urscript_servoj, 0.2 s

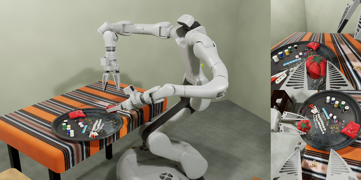R joints 22 -36 -85 -87 134 -78 -37, 507 -32 189, 9 27 -96, 69 -71 -14, 94. L joints 75 58 11 -117 -44 26 -25, 543 102 111, 56 -69 -45, -78 -63 0, 63. Camera 985 1677 826, -33 -88 -34, -94 35 0
servoj([0.3773, -0.6328, -1.4751, -1.5169, 2.3470, -1.3691, -0.6407]) # right
rq_move(56) # right
servoj([1.3066, 1.0179, 0.1889, -2.0391, -0.7604, 0.4494, -0.4343]) # left
rq_move(120) # left

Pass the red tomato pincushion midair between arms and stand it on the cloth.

rq_move(53) # right
servoj([1.3692, 0.9731, 0.1560, -2.1675, -0.7576, 0.5397, -0.3333]) # left
rq_move(128) # left
